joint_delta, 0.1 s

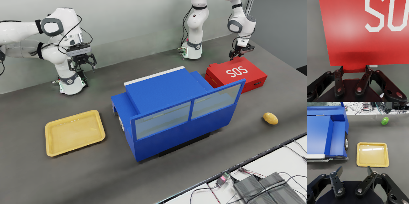R joints -99 79 141 -159 -57 91 69, 313 -417 334, 34 0 -94, 0 -100 0, 84. L joints 35 -7 -1 -162 5 150 30, 287 728 92, -8 0 -100, 1 -100 0, 66. Camera 1335 -459 1077, -64 29 -71, 41 91 0

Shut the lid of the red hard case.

R500500500500500500500501 L499512499508501496502460
